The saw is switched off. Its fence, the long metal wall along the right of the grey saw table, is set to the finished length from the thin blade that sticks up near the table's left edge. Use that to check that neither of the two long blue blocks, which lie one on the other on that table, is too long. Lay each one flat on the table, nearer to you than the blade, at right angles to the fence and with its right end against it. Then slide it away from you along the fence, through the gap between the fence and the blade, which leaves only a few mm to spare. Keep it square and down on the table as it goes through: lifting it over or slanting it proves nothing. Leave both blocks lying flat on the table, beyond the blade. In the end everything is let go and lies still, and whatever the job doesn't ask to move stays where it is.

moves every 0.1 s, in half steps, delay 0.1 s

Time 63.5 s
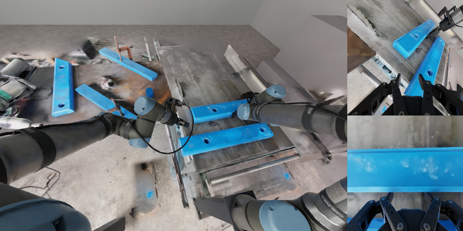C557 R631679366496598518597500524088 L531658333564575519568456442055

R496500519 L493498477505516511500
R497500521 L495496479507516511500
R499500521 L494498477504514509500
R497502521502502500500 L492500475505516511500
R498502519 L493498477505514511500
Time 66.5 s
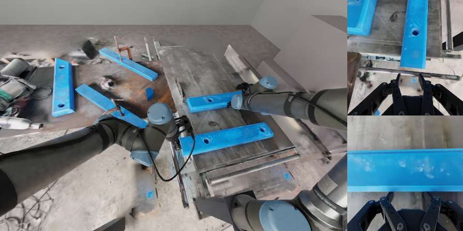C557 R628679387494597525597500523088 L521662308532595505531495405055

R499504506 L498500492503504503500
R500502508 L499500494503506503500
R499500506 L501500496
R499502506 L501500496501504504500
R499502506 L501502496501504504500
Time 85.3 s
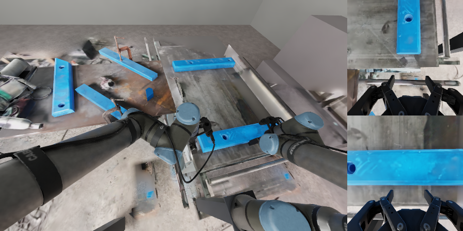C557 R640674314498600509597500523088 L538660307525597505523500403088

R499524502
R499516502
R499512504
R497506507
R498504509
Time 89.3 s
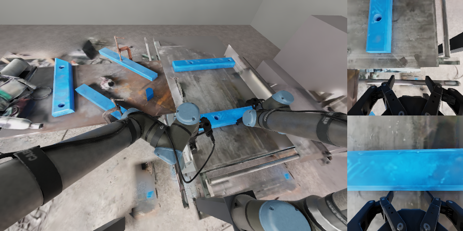C557 R635679352497599513597500523088 L538660307525597505523500403088

R491500531
R491498533
R491500533502500501500
R493500530
R491500531504500501500
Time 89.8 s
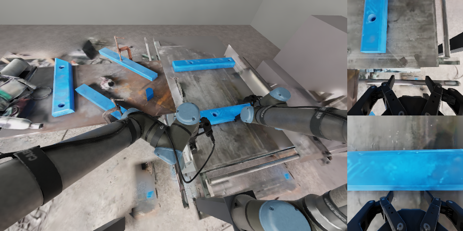C557 R634679358496599515597500523088 L538660307525597505523500403088

R491498533
R491500531
R491500533504500501500
R491500531
R491500533
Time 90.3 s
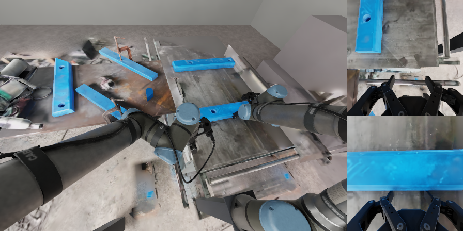C557 R633679364496598517597500523088 L538660307525597505523500403088

R491498533502500501500
R491500531
R491500531504500501500
R491500533
R493500530
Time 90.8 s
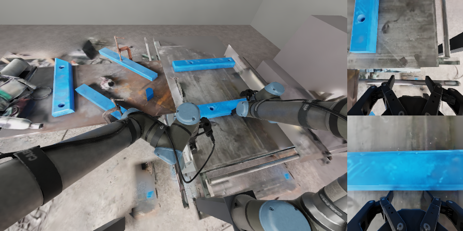C557 R631679371495598519597500523088 L538660307525597505523500403088

R491500533504500501500
R491500531
R491500531
R491498531502500501500
R493500530
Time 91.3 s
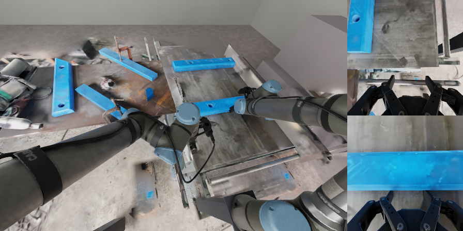C557 R630679377495598521597500523088 L538660307525597505523500403088

R493500522
R494500520502500501500
R494500518
R493500522
R495498522502500500500
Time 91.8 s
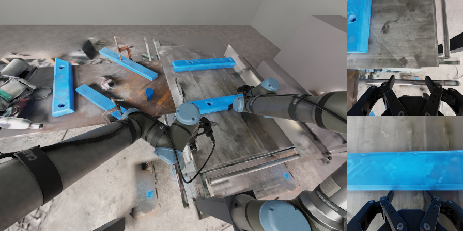C557 R629679382494597522597500523088 L538660307525597505523500403088

R494500518
R494500518
R493500516502500501500
R495500514
R495500514
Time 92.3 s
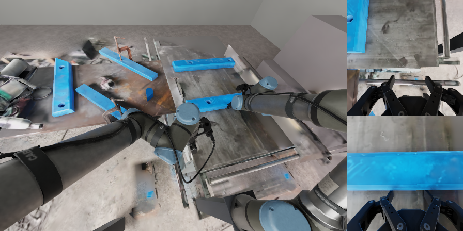C557 R628679385494597523597500523088 L538660307525597505523500403088

R497500513
R497500513
R496500511502500500500
R496500511
R496500507
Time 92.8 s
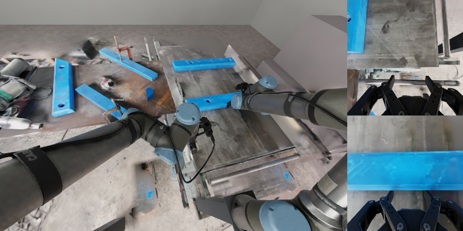C557 R628679387494597524597500523088 L538660307525597505523500403088

R496500507
R496500507
R496500509
R496500507
R496500509
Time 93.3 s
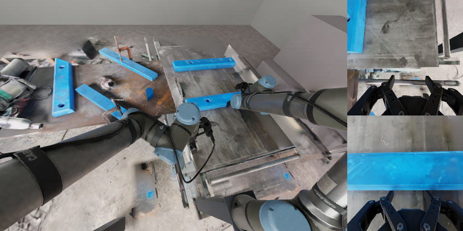C557 R628679388494597525597500523088 L538660307525597505523500403088

R496500509502500501500
R496500509
R496500507
R497502505
R497502507
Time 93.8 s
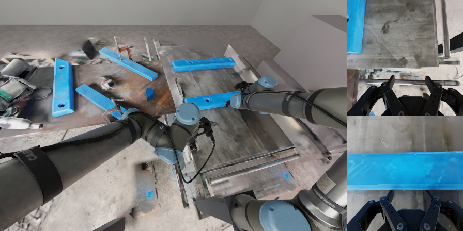C557 R627679390494596526597500523088 L538660307525597505523500403088

R498500509
R497500507
R499500502
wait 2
R497500505
R496500509
R495500515
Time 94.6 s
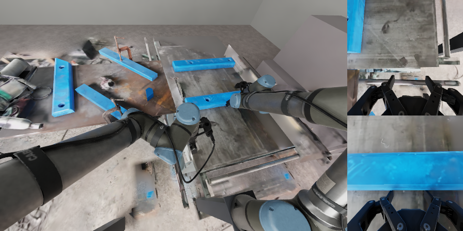C557 R627679391494596526597500523088 L538660307525597505523500403088

R496500517502500500500
R494500520
R493500522504500501500
R492500529
R491500531
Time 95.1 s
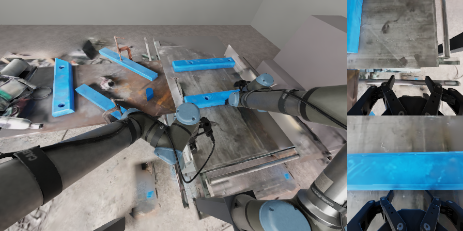C557 R626679395494596527597500523088 L538660307525597505523500403088

R494500526
R493500524502500500500
R494502526504500501500
R493500524
R493500524
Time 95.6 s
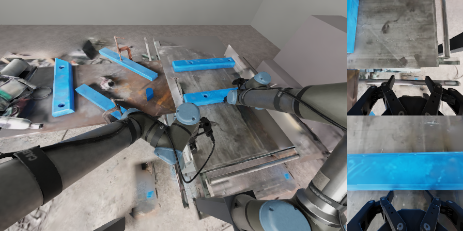C557 R625680400493596529597500523088 L538660307525597505523500403088

R494500526
R494500526502500500500
R493500524
R494500526504500501500
R493500524
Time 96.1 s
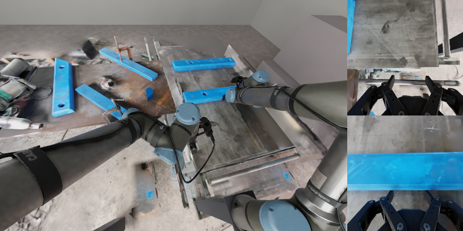C557 R624680406493595530597500523088 L538660307525597505523500403088

R493500524
R494500526502500500500
R493500524
R493500524502500501500
R494500528
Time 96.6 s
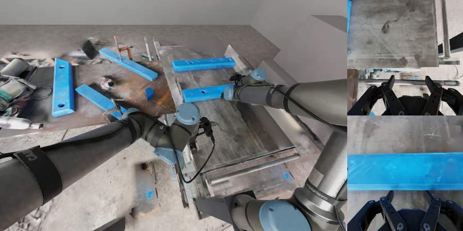C557 R622680411493594532597500523088 L538660307525597505523500403088

R494500526
R495500524502500500500
R493500524504500499500
R493500524
R493500524
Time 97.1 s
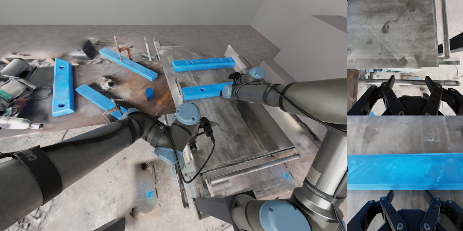C557 R621680416492594534597500523088 L538660307525597505523500403088

R494500526502500501500
R493500524
R493500524
R494500528502500501500
R493500524
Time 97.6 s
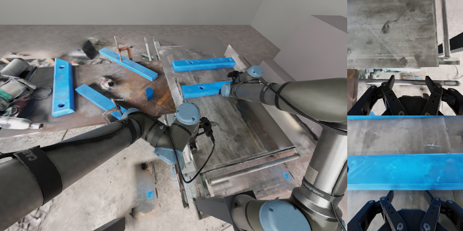C557 R620680422491593535597500523088 L538660307525597505523500403088

R493502524504500501500
R494500526
R494500526
R493500524
R493502524502500500500
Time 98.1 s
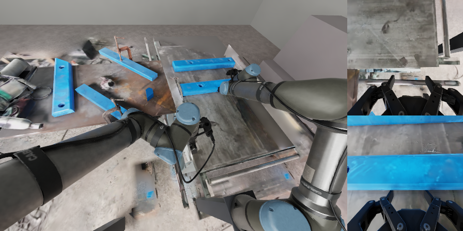C557 R619680427491592537597500523088 L538660307525597505523500403088

R493500524
R493500522504500501500
R494500526
R493500524
R494500526
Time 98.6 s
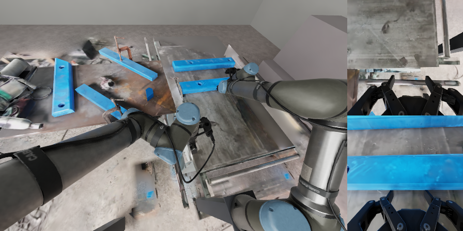C557 R618680432491592539597500523088 L538660307525597505523500403088

R492502527502500501500
R493500524
R493500522
R494500526502500500500
R493500524
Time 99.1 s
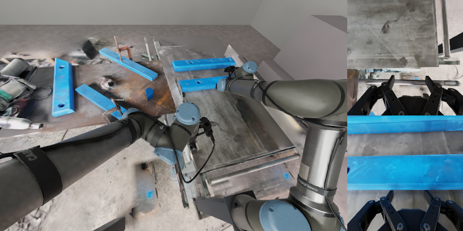C557 R617680437490591540597500523088 L538660307525597505523500403088

R493502522502500500500
R491500525502500501500
R493500524
R493500524502500501500
R494500526
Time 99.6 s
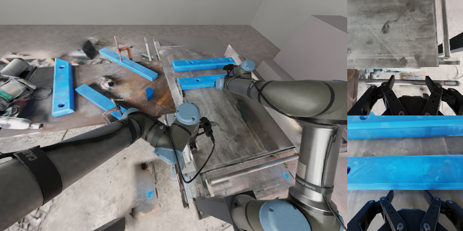C557 R615680443490590542597500523088 L538660307525597505523500403088

R493500524
R493502522504500499500
R493502524
R493500524504500501500
R493498524504500501500
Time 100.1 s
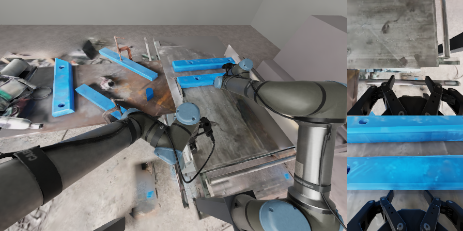C557 R614680448490589544597500523088 L538660307525597505523500403088

R494500526505500503500
R496500526
R493500524504500501500
R493502524506500501500
R495502524
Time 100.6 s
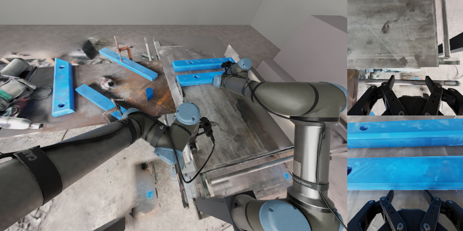C557 R613679453489588547597500523088 L538660307525597505523500403088

R493500524504500501500
R492500527504500501500
R493500524
R493502524504500501500
R494500526505500503500
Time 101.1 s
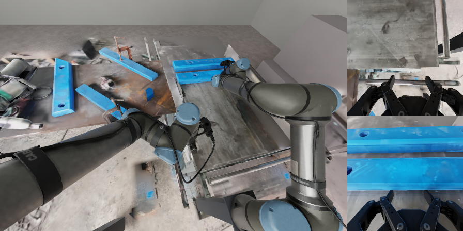C557 R612679459488586550597500523088 L538660307525597505523500403088

R493500524
R493500524504500501500
R494500526506500501500
R493500524
R493500524504500501500
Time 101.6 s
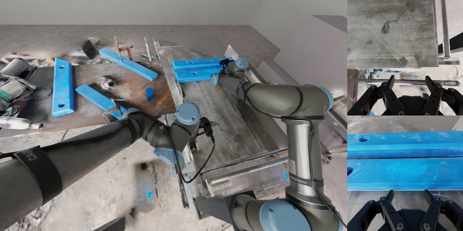C557 R611679465487583554597500523088 L538660307525597505523500403088

R492502527504500501500
R493502524
R494502518504500501500
R493500516
R494500518504500501500
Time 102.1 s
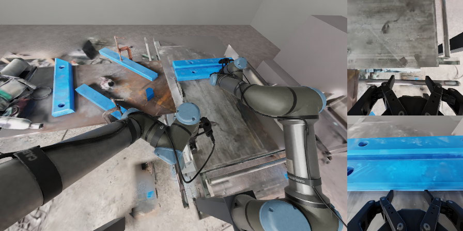C557 R609679469487582556597500523088 L538660307525597505523500403088

R493500516
R496502511
R496500511
R496502509502500501500
R496502509
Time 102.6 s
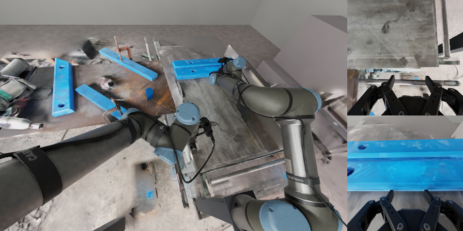C557 R609679472486581558597500523088 L538660307525597505523500403088

R496502509
R496500511
R497500513502500500500
R495500515504500501500
R495500515
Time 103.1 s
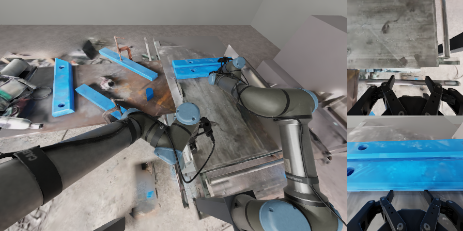C557 R608679475486580559597500523088 L538660307525597505523500403088

R493500516
R500500500
R500500500
R503506485
R501500496
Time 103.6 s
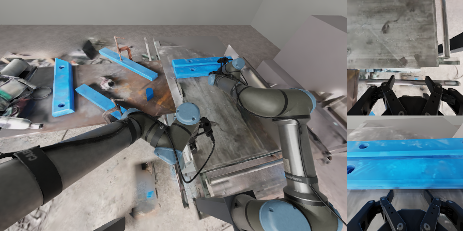C557 R608681475485579560597500523088 L538660307525597505523500403088

R500496500
R500496500
hold
hold
hold
hold
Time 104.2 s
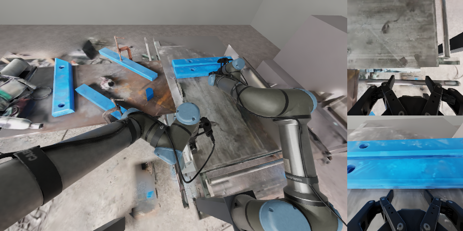C557 R608680475485579560597500523088 L538660307525597505523500403088

R503490493496500499500
R503480487
R505474485494500499500
R506476482
R506476482496500499500
R506474480
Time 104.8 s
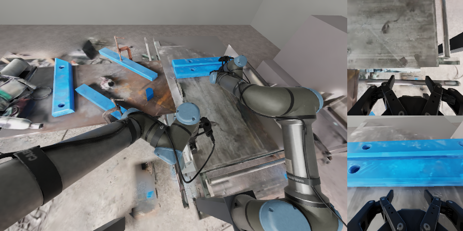C557 R609676472486581557597501523088 L538660307525597505523500403088

R506474480495500497500
R504478481
R505476485
R503474487498500500500
R503470487496500499500
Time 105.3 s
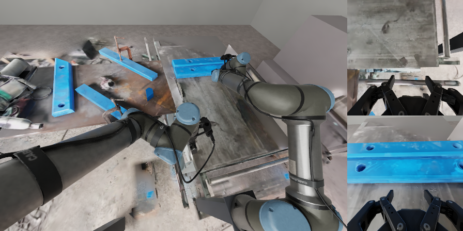C557 R610670468487582555597500523088 L538660307525597505523500403088

R503470485
R503470485
R503470487498500500500
R502478489
R501490496
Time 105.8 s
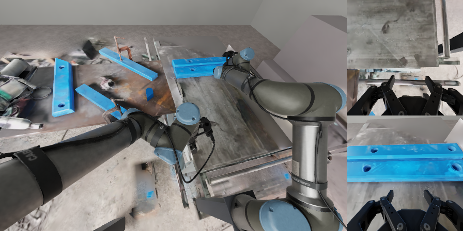C557 R610664465487583554597500523088 L538660307525597505523500403088

hold
hold
hold
hold
hold
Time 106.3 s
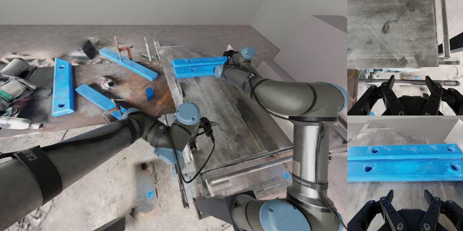C557 R610663464487584553597500523088 L538660307525597505523500403088

hold
hold
hold
hold
hold
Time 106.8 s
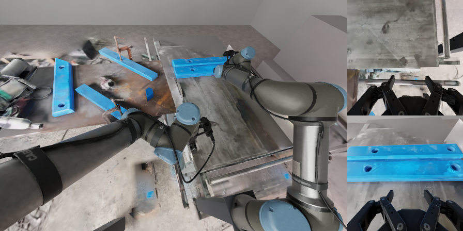C557 R610663464487584553597500523088 L538660307525597505523500403088

hold
hold
hold
hold
hold
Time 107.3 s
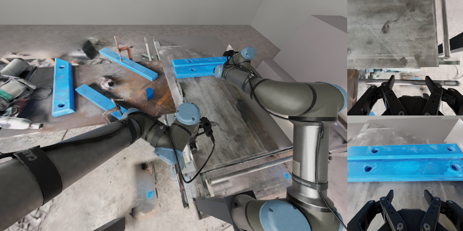C557 R610663464487584553597500523088 L538660307525597505523500403088

done
